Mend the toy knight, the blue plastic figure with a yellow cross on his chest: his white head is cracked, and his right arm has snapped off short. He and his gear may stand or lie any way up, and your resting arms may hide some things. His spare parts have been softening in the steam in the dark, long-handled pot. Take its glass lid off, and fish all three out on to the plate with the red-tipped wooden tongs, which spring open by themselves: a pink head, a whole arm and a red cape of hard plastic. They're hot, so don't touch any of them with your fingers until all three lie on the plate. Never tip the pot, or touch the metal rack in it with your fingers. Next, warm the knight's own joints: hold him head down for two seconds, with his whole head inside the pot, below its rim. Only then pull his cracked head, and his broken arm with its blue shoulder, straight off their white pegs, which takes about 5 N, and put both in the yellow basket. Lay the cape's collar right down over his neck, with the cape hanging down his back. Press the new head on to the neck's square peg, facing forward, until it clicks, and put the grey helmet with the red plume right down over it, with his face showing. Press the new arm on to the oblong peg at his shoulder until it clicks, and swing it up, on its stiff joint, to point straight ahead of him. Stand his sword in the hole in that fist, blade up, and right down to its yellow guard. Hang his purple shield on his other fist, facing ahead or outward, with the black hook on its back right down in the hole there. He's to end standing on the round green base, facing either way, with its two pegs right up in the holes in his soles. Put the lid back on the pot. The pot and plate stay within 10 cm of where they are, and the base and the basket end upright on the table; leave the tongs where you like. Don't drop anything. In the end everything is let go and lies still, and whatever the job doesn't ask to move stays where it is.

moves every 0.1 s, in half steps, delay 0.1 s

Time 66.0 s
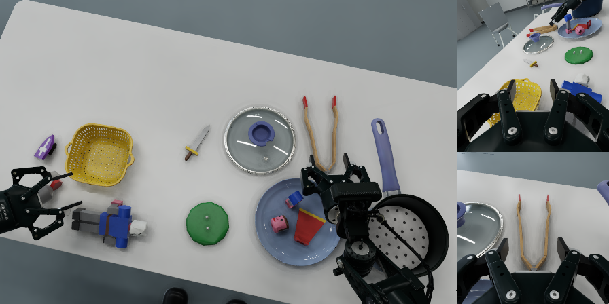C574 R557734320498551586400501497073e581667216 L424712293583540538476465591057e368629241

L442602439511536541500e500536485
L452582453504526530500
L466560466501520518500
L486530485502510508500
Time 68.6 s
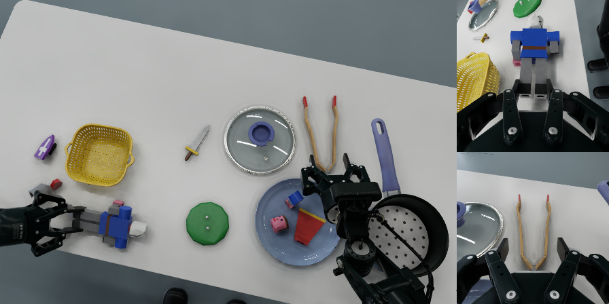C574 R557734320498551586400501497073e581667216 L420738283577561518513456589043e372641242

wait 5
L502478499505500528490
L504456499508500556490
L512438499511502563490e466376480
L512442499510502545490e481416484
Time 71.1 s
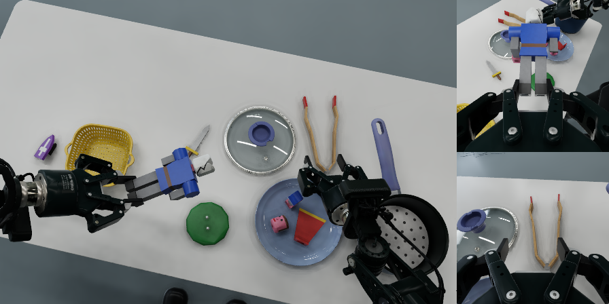C574 R551727317483555582402481492073e586663213 L462691290578561515466522591043e370622245

R463376470479478563492 L618450523447468441490e536560542
R466376472480480565495 L611450522445472442490
R461380471480480565494 L601450521443474443490
R460384473479480563500 L594452519441474441490
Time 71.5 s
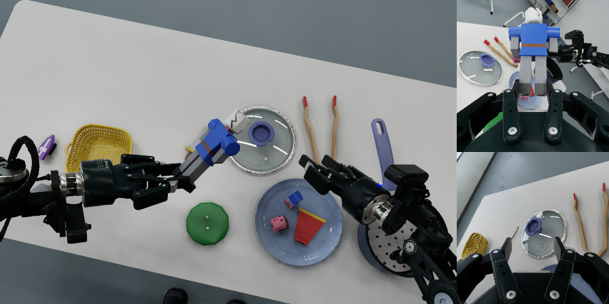C574 R541703310444549567425435485064e595652210 L485681295593532517465569564043e376635252

R449388480479480561500 L583454517439476442490
R440390485479482561500 L576456515439478442490
R427398490480482559500 L566458514442480445490
R420406494484482556500 L559460511445480448490
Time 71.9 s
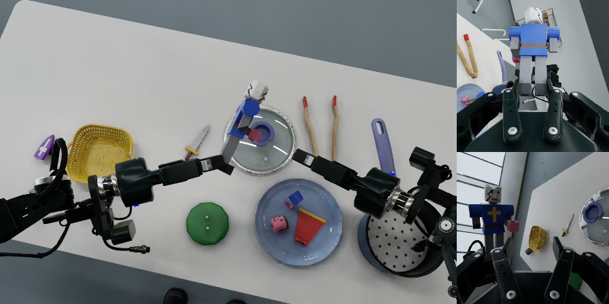C574 R530681305418527551464407491062e595650213 L500672300596503527491597522043e385649254

R430428500488486542500 L535474505469488469490e533562475
R444450500491490529500 L514486498491498488490e516540475
R469476502495496514500 L502494501
R487494499e498494509 L501492502
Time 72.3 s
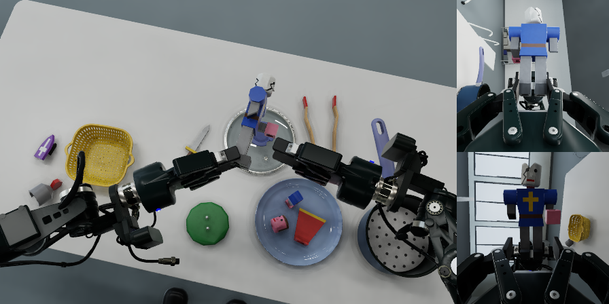C574 R518668305410507542491400497062e592652218 L505669301594492534507600503043e390659250

Re502492506 L502492501
L502492501
L502492499
L500494500
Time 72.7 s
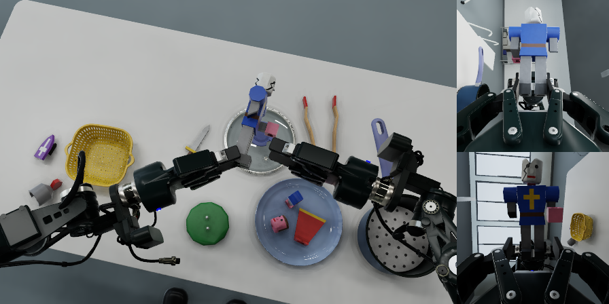C574 R517668305409507542492400498062e592651219 L506669301594492534508600503043e390660250

hold
hold
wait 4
R480500511500492500500
R461500525499484498500
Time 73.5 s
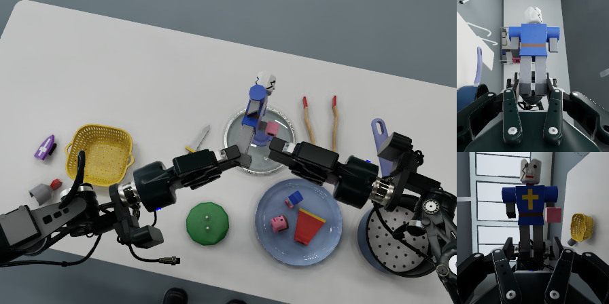C574 R517667305409507541492400497062e591651220 L506668301594491534508600503043e390660250

R455498524501484498500
R462496520502490499500
R474500511
R479502506e492486519
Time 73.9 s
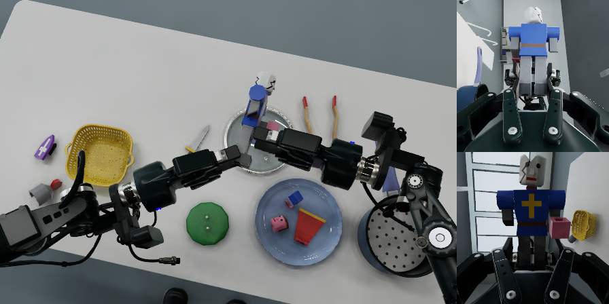C574 R510667309406507534491401496062e585651228 L506668301594491534508600503043e390660250

R488504501e499486511
hold
R501500502500500500460
R501500502500500500460
